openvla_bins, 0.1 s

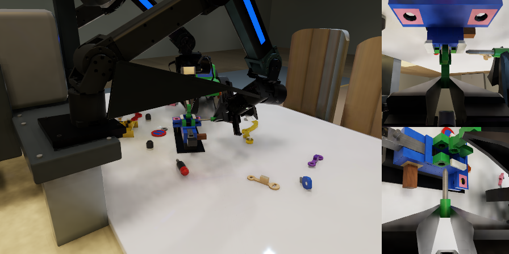R 78 -28 864, -56 38 74, -8 -91 40, 12. L -7 -61 846, 9 85 -52, 99 -4 11, 11. Camera 383, 0 -93 -37

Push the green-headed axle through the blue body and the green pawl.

128 130 129 129 127 128 0 128 128 128 128 128 128 0
